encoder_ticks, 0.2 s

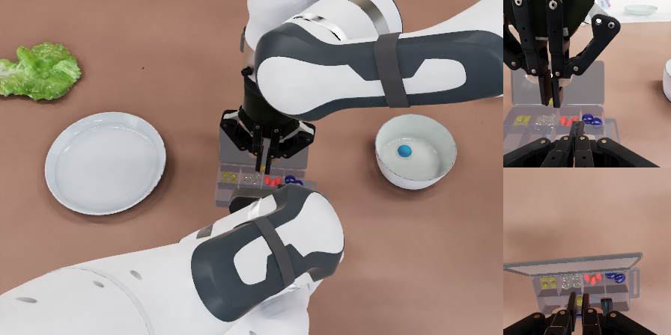R joints 21 54 32 -76 -17 120 60, 480 14 63, -17 8 -98, -14 -99 -6, 10. L joints -96 53 37 -106 80 152 -146, 447 -14 31, 87 -4 -50, -5 -100 0, 1. Camera -3 -6 854, 51 4 -86, 5 -100 -2
2292,2667,2415,1185,1854,3415,2733,10,959,2647,2465,837,2961,3777,382,1

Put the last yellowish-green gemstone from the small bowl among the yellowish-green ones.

2363,2765,2407,1367,1843,3338,2690,0,959,2647,2465,837,2961,3777,382,0
